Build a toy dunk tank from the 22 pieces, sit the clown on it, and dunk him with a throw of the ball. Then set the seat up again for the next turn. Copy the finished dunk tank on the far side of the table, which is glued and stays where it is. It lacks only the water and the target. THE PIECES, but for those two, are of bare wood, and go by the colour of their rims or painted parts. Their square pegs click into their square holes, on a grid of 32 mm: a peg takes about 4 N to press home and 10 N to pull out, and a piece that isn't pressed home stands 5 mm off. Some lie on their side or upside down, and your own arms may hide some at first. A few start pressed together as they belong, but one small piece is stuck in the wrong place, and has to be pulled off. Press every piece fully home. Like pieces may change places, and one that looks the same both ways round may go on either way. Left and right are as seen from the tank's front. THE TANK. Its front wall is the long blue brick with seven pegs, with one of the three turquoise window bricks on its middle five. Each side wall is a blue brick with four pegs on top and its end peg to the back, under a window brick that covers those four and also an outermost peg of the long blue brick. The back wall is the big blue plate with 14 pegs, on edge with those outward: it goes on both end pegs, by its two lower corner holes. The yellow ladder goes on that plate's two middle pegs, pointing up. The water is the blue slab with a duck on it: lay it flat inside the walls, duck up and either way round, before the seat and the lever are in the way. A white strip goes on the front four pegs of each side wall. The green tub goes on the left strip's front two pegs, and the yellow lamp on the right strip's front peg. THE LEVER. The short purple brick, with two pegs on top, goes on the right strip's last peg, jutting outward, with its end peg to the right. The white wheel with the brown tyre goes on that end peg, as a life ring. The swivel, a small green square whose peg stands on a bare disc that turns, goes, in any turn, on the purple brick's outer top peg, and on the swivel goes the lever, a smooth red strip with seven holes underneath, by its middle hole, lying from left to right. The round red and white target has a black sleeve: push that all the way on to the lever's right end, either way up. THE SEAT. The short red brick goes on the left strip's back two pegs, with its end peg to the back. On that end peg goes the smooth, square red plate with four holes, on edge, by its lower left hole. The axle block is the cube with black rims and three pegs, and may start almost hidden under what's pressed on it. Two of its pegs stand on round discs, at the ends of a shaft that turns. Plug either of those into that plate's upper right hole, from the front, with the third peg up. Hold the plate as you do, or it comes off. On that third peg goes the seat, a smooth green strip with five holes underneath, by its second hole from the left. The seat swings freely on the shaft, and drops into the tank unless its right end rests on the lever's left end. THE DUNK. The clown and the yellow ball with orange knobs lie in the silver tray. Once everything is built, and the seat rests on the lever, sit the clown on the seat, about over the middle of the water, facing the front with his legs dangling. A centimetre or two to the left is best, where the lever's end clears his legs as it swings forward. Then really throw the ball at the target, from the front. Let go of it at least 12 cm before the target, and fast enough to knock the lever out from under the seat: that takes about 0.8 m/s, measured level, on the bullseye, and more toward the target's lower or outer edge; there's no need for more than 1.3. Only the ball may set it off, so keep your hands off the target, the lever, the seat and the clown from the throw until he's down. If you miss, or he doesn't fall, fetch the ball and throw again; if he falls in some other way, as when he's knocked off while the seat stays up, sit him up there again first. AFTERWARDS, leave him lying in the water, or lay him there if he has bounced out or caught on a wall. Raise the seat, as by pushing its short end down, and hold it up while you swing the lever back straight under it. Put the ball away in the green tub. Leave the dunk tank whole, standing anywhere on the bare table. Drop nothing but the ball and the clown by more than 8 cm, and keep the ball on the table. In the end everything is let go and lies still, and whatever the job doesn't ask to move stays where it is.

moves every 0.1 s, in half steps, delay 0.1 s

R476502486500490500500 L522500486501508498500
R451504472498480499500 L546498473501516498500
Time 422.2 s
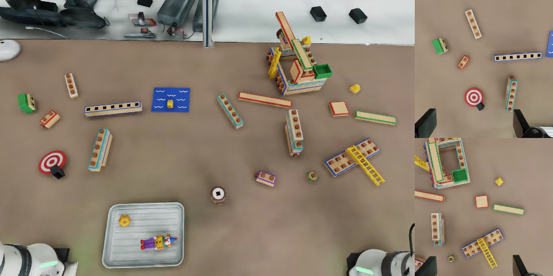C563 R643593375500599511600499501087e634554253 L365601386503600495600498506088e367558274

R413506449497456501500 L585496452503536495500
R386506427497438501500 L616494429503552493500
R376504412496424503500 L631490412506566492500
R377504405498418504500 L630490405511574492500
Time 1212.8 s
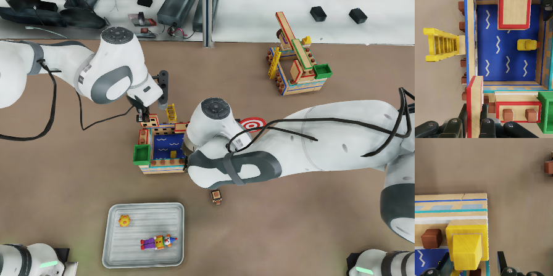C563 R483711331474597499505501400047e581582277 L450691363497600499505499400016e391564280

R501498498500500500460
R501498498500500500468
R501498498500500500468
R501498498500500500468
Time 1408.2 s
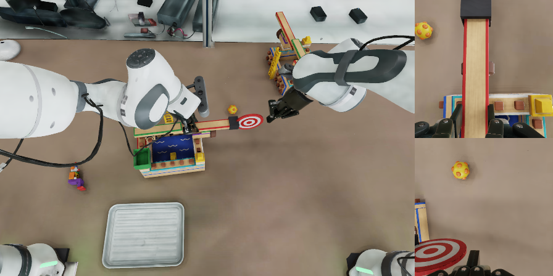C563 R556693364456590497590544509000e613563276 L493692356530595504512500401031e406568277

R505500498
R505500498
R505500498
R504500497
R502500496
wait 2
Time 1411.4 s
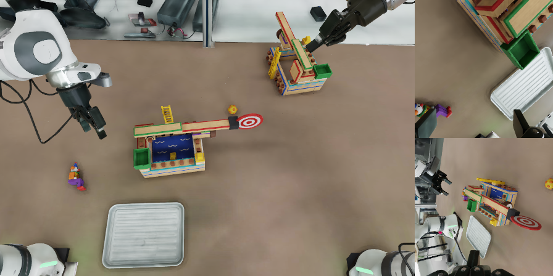C563 R568621375426561472554579530000e626561277 L413677337517586452580460456088e377557270

R484502534500502509500 L348520516462452551500
R484502534500502509500 L350540521462454555500
R484502534500502509500 L369580523465460554500
R484502534500502509500 L387612528465464554500e544576639
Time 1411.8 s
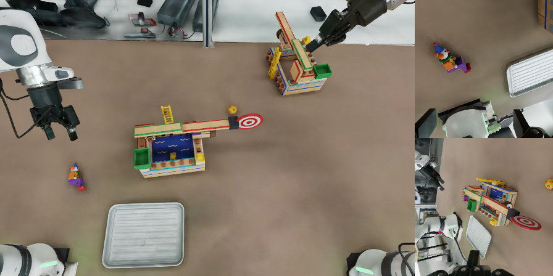C563 R568621375426561473553579530000e626561277 L390678332512577437595474486088e376559276

R486504529501500507500 L413632529471474546500e546586640
R490506522 L434638531476480540500
R492504512 L456622521486490529500
R494498504 L473602514495494520500
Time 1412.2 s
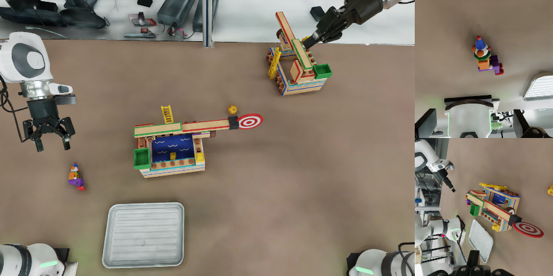C563 R566622379424559473551580530000e625563280 L377694330507567426600493503088e380567291

R496496500 L489572510500498513500
R496494498 L495550511505498509500
R496494498 L497530516508498506500
R496496498 L497522521509498504500
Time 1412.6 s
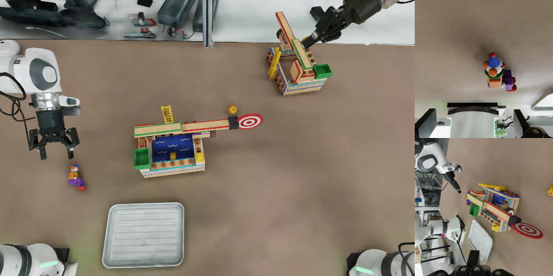C563 R566622379424559473551580531000e625563281 L376704327504564423600498504088e383573298

R496496498 L496518522509496504500
R496496498 L496516522509496504500
R496496498 L496516522507498503500
R496496498 L497516521507498503500
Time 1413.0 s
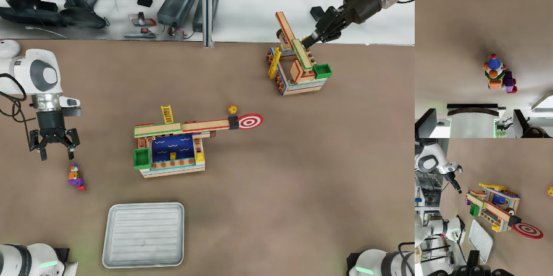C563 R566622379424559473551580531000e625563281 L375704327504564424600499504088e384573298

R496498498 L497516521507498503500
L497516521507498503500
L497516521507498503500
L496516522507498503500
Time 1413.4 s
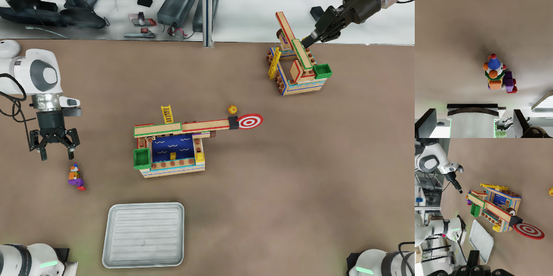C563 R566622379423558473551581531000e625563281 L375704327504565424600499504088e384573298

L498514519507498503500
L498510514
L499510511
L498508508
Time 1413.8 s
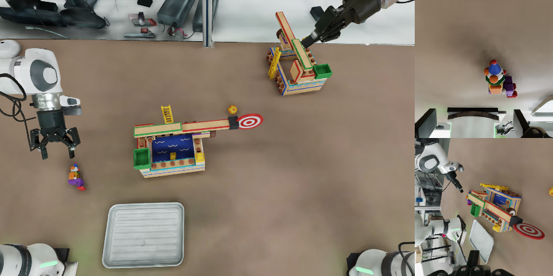C563 R566622379423558473551581531000e625563281 L375705328503566425600499504088e384573298

L498508508
L498508508
L498508508
L498508508
L499506506
L500506504
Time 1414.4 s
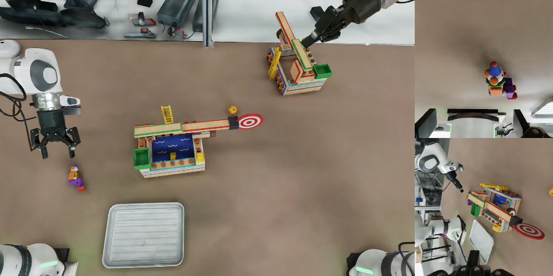C563 R566622379423558473551581531000e625563281 L375706329503567426600500504088e384573298

L499504502
L499504502
L499504502
L499504502
L501504503
L501504503
L503502504
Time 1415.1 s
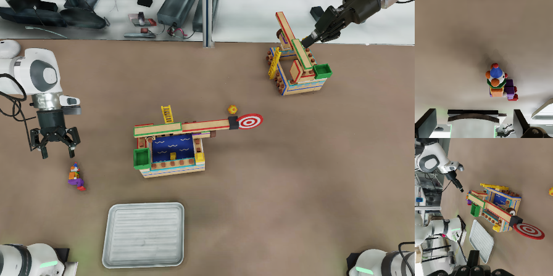C563 R566622379423558473551581531000e625563281 L375706329503567426600500504088e384573298

L503502504
L503500504
L503500504
L509520482500490500500
L515538459501482498500
L518554440499482497500
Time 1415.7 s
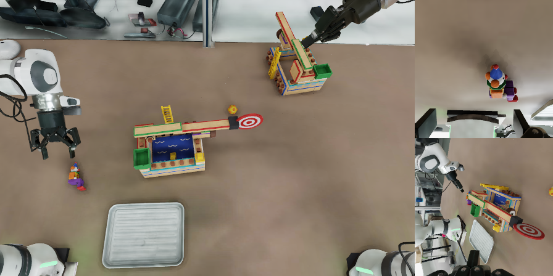C563 R566622379423558473551581531000e625563281 L375707329504567426600501506088e384573298

L515560427498486499500
L513552435498492499500
L514542447
L508526469
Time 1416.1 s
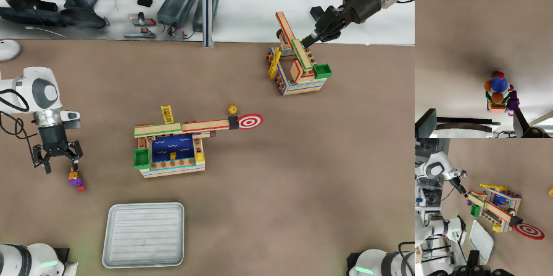C563 R566622379423558473551581531000e625563281 L376716319509567426599501513088e384574299

L502512486
L495502496
L489498499
L483494498
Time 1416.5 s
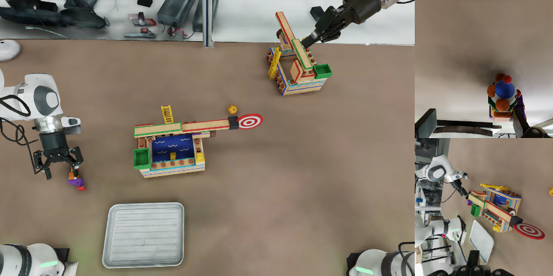C563 R566622379423558473551581531000e625563281 L376718316509567426599502513088e385574299

L479492497
L476490495
L474488494501502494500
L472488493501504494500
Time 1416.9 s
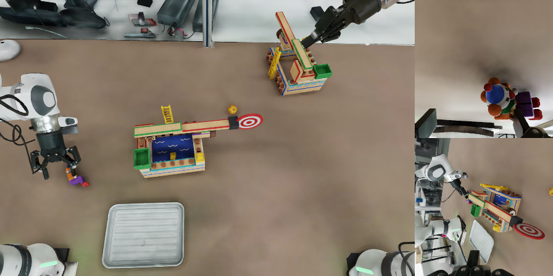C563 R566622379423558473551581531000e625563281 L374718316510567426599503515088e384574299

L470488492501504494500
L469490490501506494500
L469490490500506496500
L476492491500506496500
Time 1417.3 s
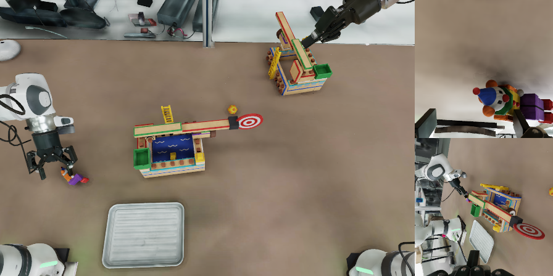C563 R566622379423558473551581531000e625563281 L371718316511567427599502516088e384574299

L481492493500506496500
L495488496500508496500
L505484498500508496500
L516484499500508496500
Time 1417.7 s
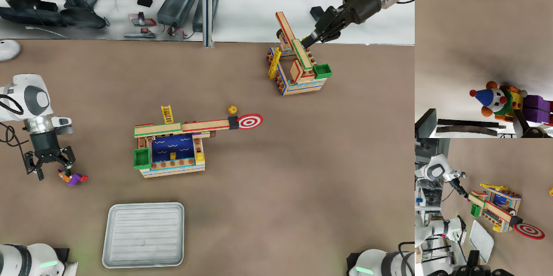C563 R566622379423558473551581531000e625563281 L370718315511567427599502517088e383574299

L524484501500508496500
L528484502502508496500
L523482502502506496500
L524484505
